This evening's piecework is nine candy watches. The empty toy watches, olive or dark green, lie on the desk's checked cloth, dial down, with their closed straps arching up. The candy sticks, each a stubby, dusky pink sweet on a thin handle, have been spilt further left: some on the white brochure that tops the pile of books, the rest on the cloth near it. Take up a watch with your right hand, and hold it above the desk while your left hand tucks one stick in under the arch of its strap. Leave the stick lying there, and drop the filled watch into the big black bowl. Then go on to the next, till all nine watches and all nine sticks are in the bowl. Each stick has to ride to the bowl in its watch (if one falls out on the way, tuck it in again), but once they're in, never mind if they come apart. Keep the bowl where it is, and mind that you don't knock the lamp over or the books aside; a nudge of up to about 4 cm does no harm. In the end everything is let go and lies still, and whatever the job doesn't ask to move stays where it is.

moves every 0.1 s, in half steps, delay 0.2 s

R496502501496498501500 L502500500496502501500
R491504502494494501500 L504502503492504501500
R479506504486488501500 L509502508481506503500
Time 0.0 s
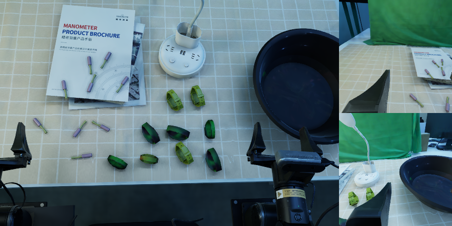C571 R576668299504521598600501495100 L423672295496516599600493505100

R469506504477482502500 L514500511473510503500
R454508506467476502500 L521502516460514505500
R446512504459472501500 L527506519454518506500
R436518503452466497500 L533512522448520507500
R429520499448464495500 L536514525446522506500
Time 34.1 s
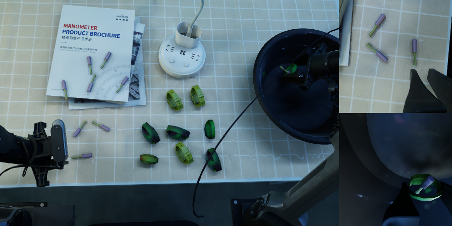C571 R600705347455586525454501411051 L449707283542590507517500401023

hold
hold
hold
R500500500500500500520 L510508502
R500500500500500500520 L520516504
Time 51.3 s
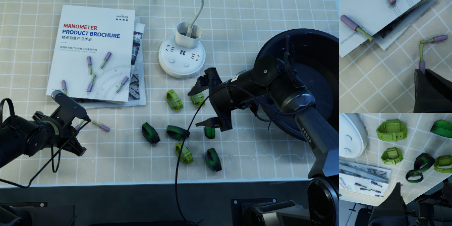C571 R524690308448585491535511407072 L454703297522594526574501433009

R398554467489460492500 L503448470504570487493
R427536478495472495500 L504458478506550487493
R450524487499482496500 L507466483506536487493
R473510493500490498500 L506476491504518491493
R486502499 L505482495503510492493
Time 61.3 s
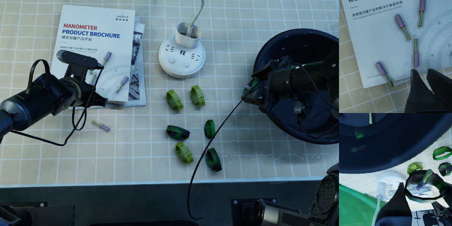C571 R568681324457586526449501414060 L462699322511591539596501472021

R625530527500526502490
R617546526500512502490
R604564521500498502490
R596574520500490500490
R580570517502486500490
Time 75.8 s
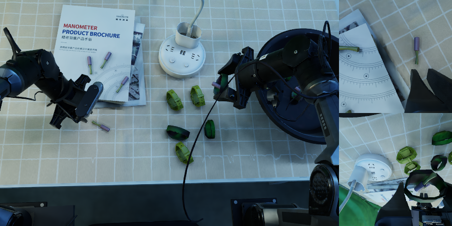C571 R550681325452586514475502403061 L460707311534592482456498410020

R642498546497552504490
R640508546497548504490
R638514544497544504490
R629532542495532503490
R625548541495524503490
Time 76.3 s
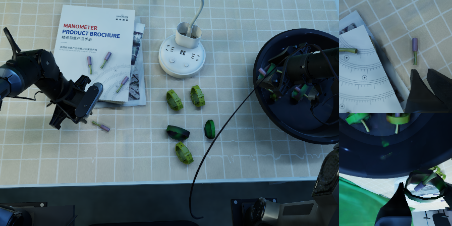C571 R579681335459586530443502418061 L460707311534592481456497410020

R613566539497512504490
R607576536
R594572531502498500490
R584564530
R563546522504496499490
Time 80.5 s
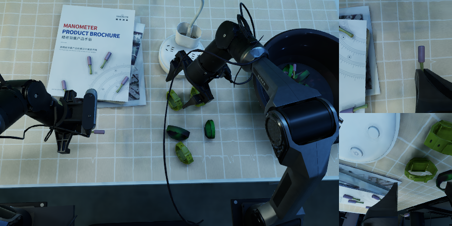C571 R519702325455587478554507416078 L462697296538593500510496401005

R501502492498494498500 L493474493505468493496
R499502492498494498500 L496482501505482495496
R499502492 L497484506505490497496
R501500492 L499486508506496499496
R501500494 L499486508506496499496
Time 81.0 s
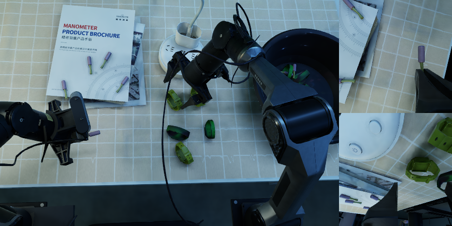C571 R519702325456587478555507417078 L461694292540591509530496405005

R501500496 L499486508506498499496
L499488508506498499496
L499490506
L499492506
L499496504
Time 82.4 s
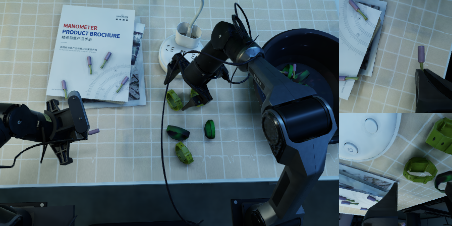C571 R519704323458587475557504418078 L461693293540591512532498405005

R496542501493498503500
R495532505
R495516507
R494506509
R497502508502504500493
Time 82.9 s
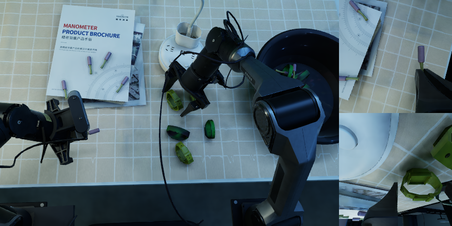C571 R519711322459585468560499420078 L461693293540591512532498405005

R497502508502504500493
R497502508
R497502508
R497502506
R497500504
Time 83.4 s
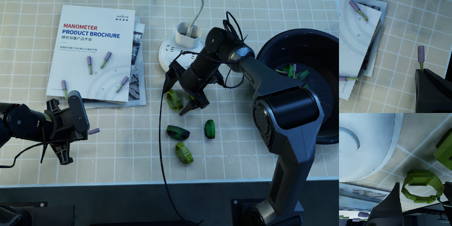C571 R519711322458585469560500420072 L461693293540591512532498405005

R498500502500502500480
R500500500500502500480
R500500500500500500489
R500500500500500500491
R500500498500500500491
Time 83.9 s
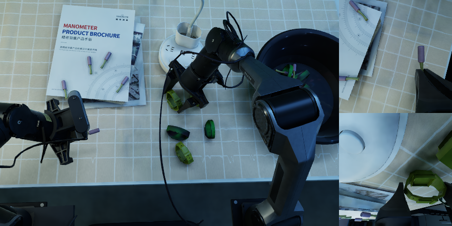C571 R519711323458586470559501419061 L461693293540591512532498405005

R500500498500500500491
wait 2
R500482500502502500490
R500462500506502499490
R471432482508510499490
R445410466511516498490
R407418440507520497490
R383436428503524496490
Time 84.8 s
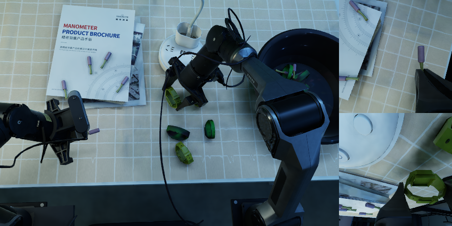C571 R515703321456587476555504416061 L461693293540591512532498405005

R370454421496524497490
R366462420494526499490
R380466433495524503490
R392464446497524506490
R423470466499518506490
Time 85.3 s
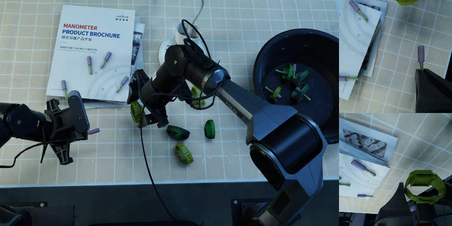C571 R489694304456587480542500409061 L461693293540591512532498405005

R445474478499514506490
R471482493501508504490
R486486499
R493490505
R495490505
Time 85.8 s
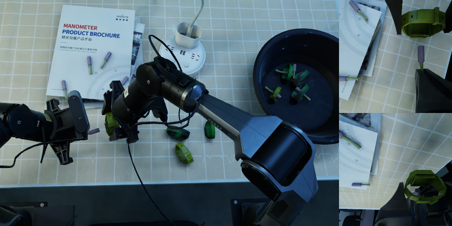C571 R478692299453586483534499406061 L461693293540591512532498405005

R495490505
R495490505
R497492506
R499494504
R500496502
hold
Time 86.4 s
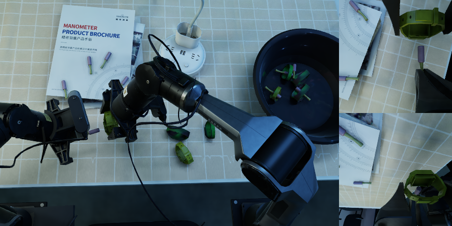C571 R477691299452586483534500406061 L461693293540591512532498405005

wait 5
L501486506
L504472513
L523474517
L540486513
L553502512494500501496
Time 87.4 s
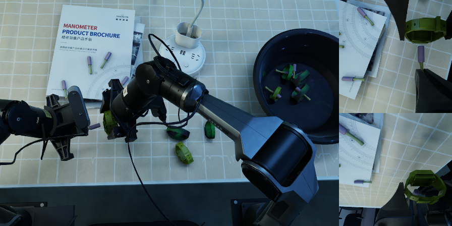C571 R477690300452586484534501406061 L462689297541590515532501405005

L555512512493500503496
L545514512
L533514510
L517512507
L506512503
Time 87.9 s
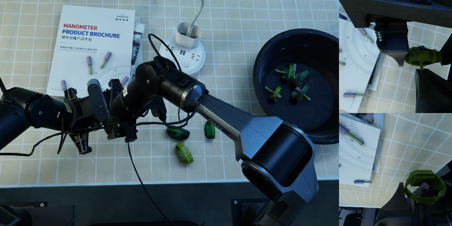C571 R477690300452586484534501406061 L472688299541591513532499405005

L500510500
L498510500
L498510500498500502515
L498510500498500502515
L498510500498500502511
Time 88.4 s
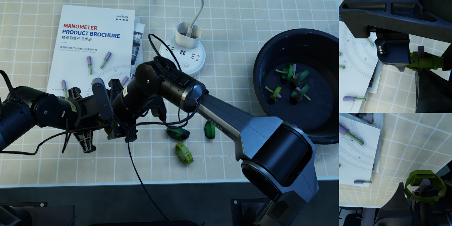C571 R477690300452586484534501406061 L473689299540590513532499405008

L498510500
L498510498
L498508498
L498504500
L479502492
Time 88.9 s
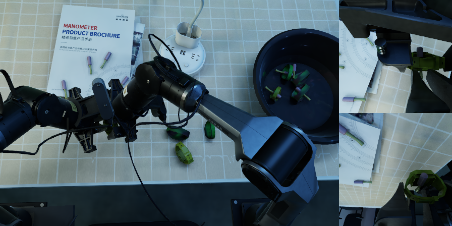C571 R477690300452586484534501406061 L473689299540591513532499405019

L460498485
L434496482495488503500
L416492481493476507500
R516498503498502498490 L432498496488454512500
R531496506 L449506513485436518500
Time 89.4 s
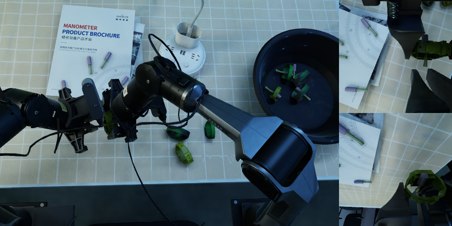C571 R477690300452586484534501406061 L464689299538591515538499407019

R569492513496508497490 L464512528487422518500
R602494519495512495490 L472510540491416517500
R630494522493516495490 L476510544498414512500
R641492520491520494490 L479510547504414509500
R647492519492524497490 L481508549511414506500
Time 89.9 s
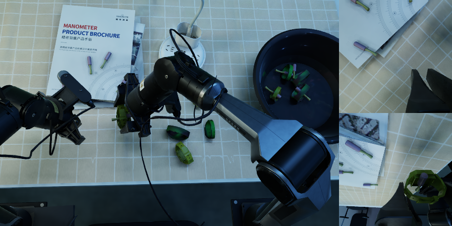C571 R490687304451586488526502404061 L456692302517597520579499438019

R645490519492526499490 L482508552513414504500
R645490517494528499490 L482506552518416499500
R643490516494530501490 L482506552523416498500
R643490516495534503490 L485504546523426494505
R641490516497536504490 L488502543522436492505
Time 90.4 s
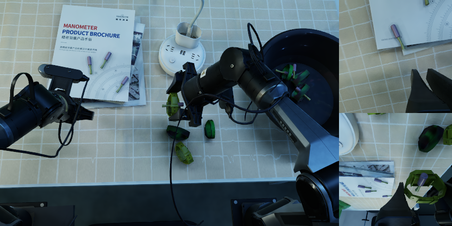C571 R521683312451587499505501400061 L453696310496595531600506494019

R640490515497540504490 L492498533518454493500
R640492515497544504490 L496498524515468495500
R638496515497550504490 L501494516511484498500
R637500517495554505490 L504494511507494497500
R637504517495556505490 L503494507
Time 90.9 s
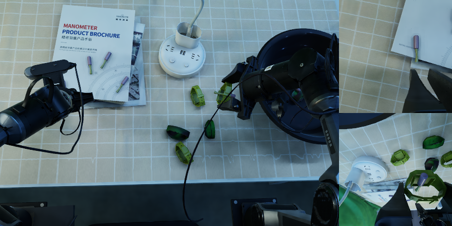C571 R552680319453586517473504404061 L451697316487591539596502528023

R635504519495556505490 L503494505
R633514520495546505490 L503494505
R630526524495538505490 L501494504
R614554521495514505490 L501494504
R598578520495490505490 L502496502
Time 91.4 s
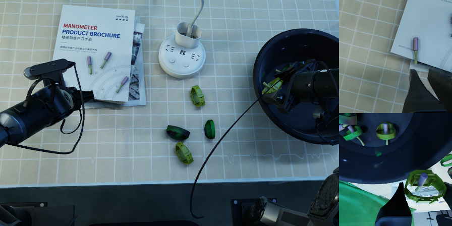C571 R581681324462586533440503420061 L451697316487591539596501529023

R572588515497474504490 L502496502
R555586510499468504490
R535566507501474504490
R524548504501482504490
R512528502501490504490
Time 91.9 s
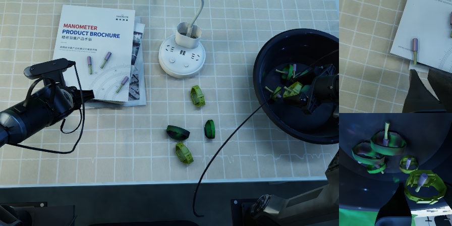C571 R597696327457587526450501413061 L451697317487591540596501528023

R504514501
R500508500
R500508500
R500508500
R500508500
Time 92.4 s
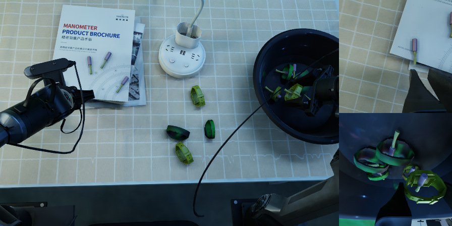C571 R598699327456586525455502411061 L451697317487591540596501528023

R500506500
hold
hold
hold
hold
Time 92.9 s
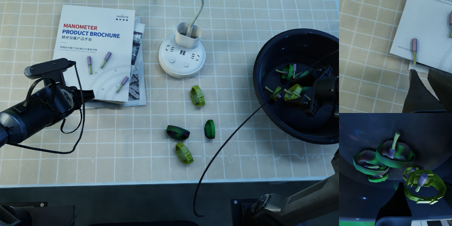C571 R598700328455586525454501411061 L451697317487591540596501528023

R498500498500500500519 L496508509
R498500498500500500519 L494516521
R498500498500500500512 L492532533
L489546539
R496482497 L493546529
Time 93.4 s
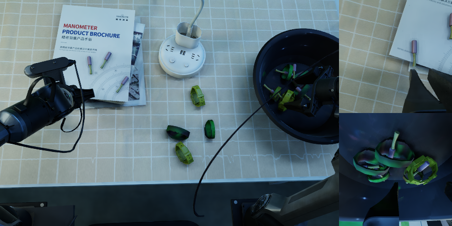C571 R598700328455586525454501411078 L451698319488591540596501528023

R492464497503500496500 L495540515
R458438486510482490500 L499526506
R425418476518464481500 L498518500
R389422463521444475500 L495516495496498501496
R370432454523432474500 L493516493
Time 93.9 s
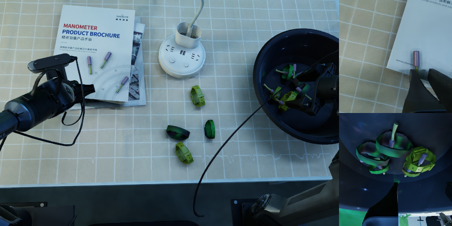C571 R596693327457586527457506410078 L451703324488590541596500527023

R365456449520424477500 L493514493496498501478
R365472449518422481500 L493514495498498502480
R371492450511420484500 L495512495498498502494
R375504451509418485500 L495510495
R379520451502418488500 L495492493496502501500
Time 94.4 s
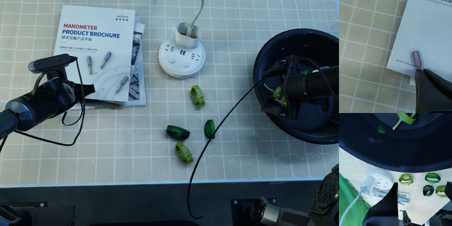C571 R567681319457588519511526404078 L450704324488590541596500527005

R383530452498416489500 L498472491496504501500
R391546453494418491500 L504460476489526504496
R395558454488418490500 L514450466485544503496
R398566459488418490500 L522452457483564503496
R399568463490418488500 L527460454484574499496
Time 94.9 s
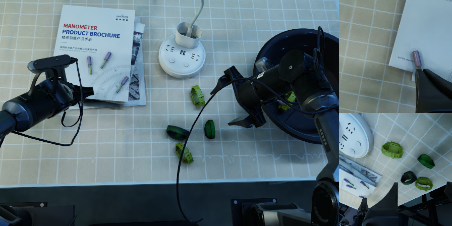C571 R544686310458590495559523422078 L450702321489592538598503520005

R410562467492428490500 L529470452486578497496
R422554473494438491500 L530476449489580494496
R444540482497454493500 L529480444494582491496
R461528489499466496500 L527480442496582489496
R481514494500480498500 L529480442501582486496
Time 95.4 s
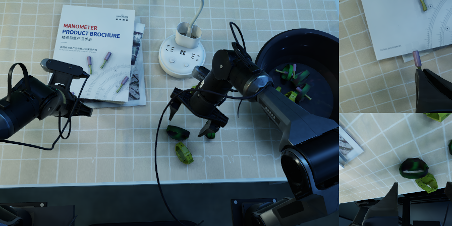C571 R523700302473591468591514462078 L454697310509596526593501464005

R494506499502490498500 L531478443505582483496
R500502498502494498500 L531478443512580480496
L533478443516578479496
L529480451518568479496
L526480456518560479496
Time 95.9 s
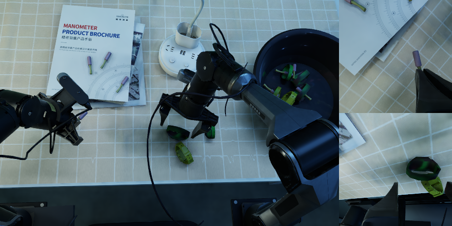C571 R521701301475591466594514468078 L458695299531593517559495420005

L520482467515544484496
L517484475512530488496
L513484484508516491496
L510486492505508493496
L507486495503504494496
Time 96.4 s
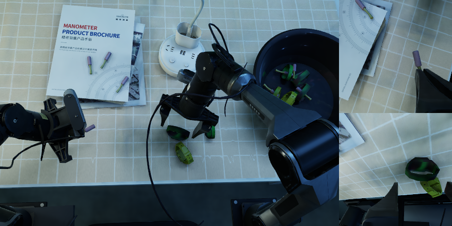C571 R521702301476591466594513470078 L460694294544589514533499406005

L507488495
L507488497
L507488495
L505490497
L502494498
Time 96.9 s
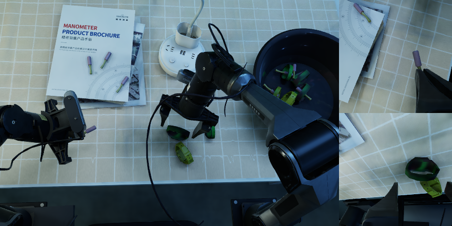C571 R521702301476591466594513470078 L461693294545588515533499405005

hold
hold
hold
hold
R500514500496498497500 L502496502500510498496
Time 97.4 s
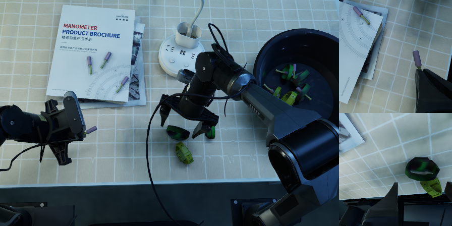C571 R521702301476591466594513470078 L461693294546587514532499405005

R500526498492496497500 L504494503500520498496
R500542498489496496500 L506492503501524496497
R500550498486496497500 L507494505501524496497
R498544500488496498500 L506498503500516498497
R498536502492498499500 L504500503498508500497
R495520503 L501502504
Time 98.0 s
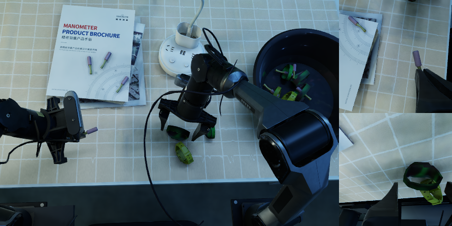C571 R522709299481589459596508473078 L461691294550586509519500402005

R495510505 L501502504
R495504505498502502494 L501502504
R495502503500502502494 L501502504
R496502501 L501502504
hold
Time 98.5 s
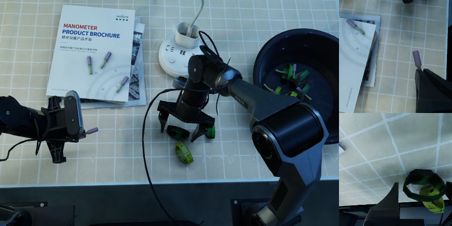C571 R522711300481589457596508474073 L462691294550586508518499402005

hold
hold
R500502500498500500479
R502500500498500500479
R502500502500500500489
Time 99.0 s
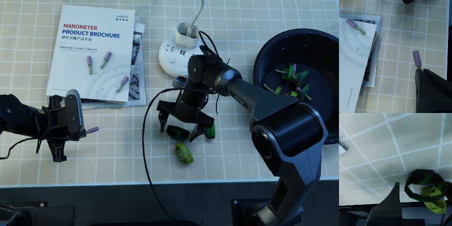C571 R521712300481588457596508473068 L462692294550586508518499402005

R502500500500500500492
R502500500500500500492
R502500500500500500492
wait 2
R500484500504502501490
R500468500508502501490
R471446501514518499490
R443432498517534495490
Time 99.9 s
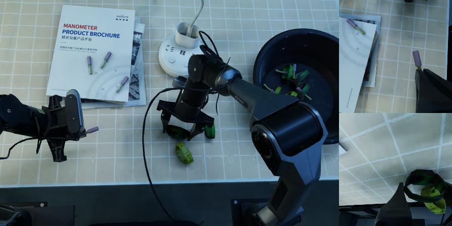C571 R521711300480589458596509473061 L462692294550586508518499402005

R409436496515554495490
R386442499513568496490
R378448502508576499490
R374450501503578505490
R380450500497578508490
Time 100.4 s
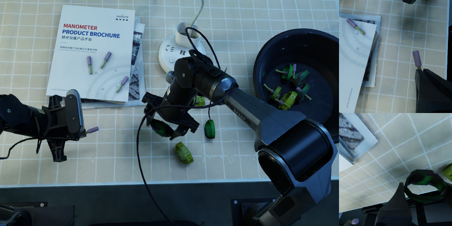C571 R505700300473593475582508443061 L462692294550586508518499402005

R384452499494576511490
R401460498490566512490
R415470497490556512490
R440480497492540509490
R456484498495528507490
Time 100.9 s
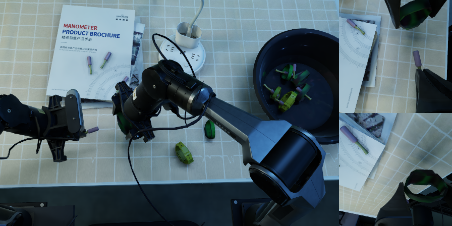C571 R483692300460591488545509411061 L462692294550586508518499402005

R474490499497516504490
R484494499500506502490
R488496498
R492496499
R492496497
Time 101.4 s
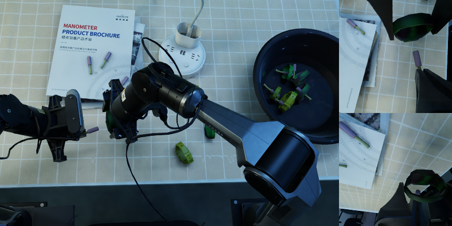C571 R479691301457590491534507406061 L462692294550586508518499402005

R492496497
R494498499
R496498501
hold
hold
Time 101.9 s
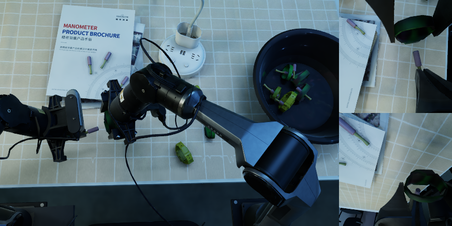C571 R478690300456590491534507406061 L462692294550586508518499402005

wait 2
L507488505503500496497
L512476510503498494497
L531478518503498494497
L551484520
L561494519
L561500523
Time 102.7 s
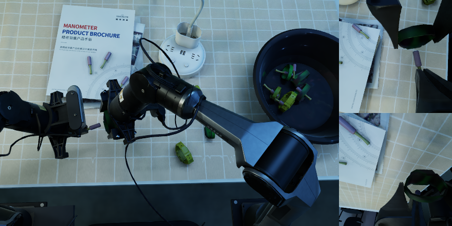C571 R478690300456589491534508406061 L466689296551586508517498402005

L547502521
L535504519
L520502514
L510500510
L503498507
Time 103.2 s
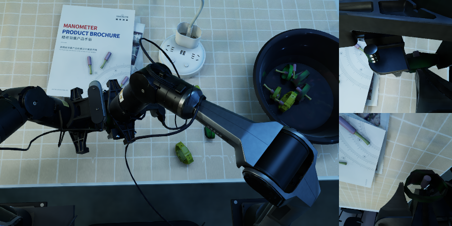C571 R478690300456589491534508406061 L474690299552585507518497402005

L501498504
L501498504504498499515
L501498504504498499515
L501498504504500499511
L501498504
L501498504
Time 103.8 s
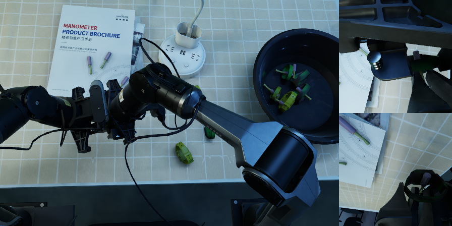C571 R478690300456589491534508406061 L475690299552585507518497402018

L501498504
hold
L487498496
L472496489
L446496486495496503500
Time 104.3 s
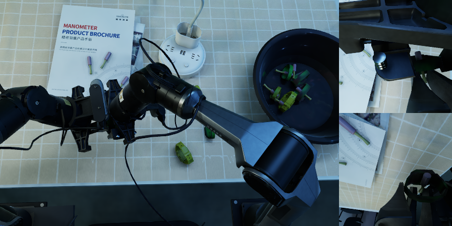C571 R478690300456589491534508406061 L475690300552585509519499402018

L426494484493490507500
R516498503498502500490 L461506513487472518500
R531496506 L502520543483456527500
R567492512496506497490 L534526569485438526500
R598488518496510497490 L543526587494426521500
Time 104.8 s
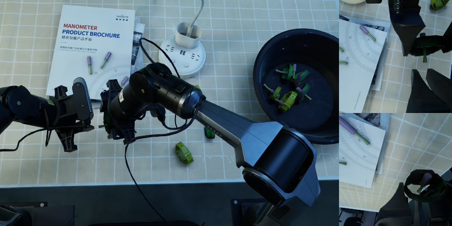C571 R478690301456590492533507406061 L467690301544589511531496405018

R624484523494516497490 L545524588502424513505
R638484521494518497490 L545522586507424505505
R645484520494520497490 L539518574509434498500
R645484519494522499490 L533514565509444494500
R643484518494526501490 L524508549507462495500
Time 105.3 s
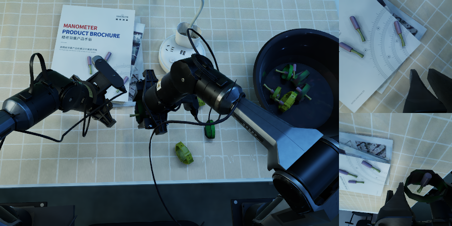C571 R502687308457590497521507403061 L476695316525593527574500432023

R643486518496528501490 L518504536507474495500
R641486516498530502490 L510500522505486497500
R641486516499532504490 L508498514504494499500
R640486515499534504490 L506498509
R638486515499536504490 L505498507
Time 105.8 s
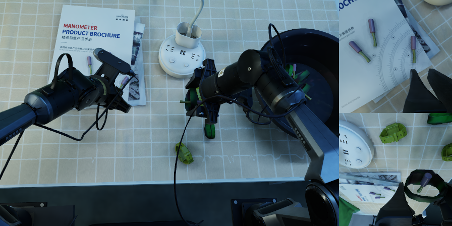C571 R532683315457590508498508400061 L479697321522592534585499447023

R637490517497540504490 L505498507
R636494515497542504490 L505498507
R635498517497542504490 L503498507
R635498519497542504490 L501498504
R634502523497538504490
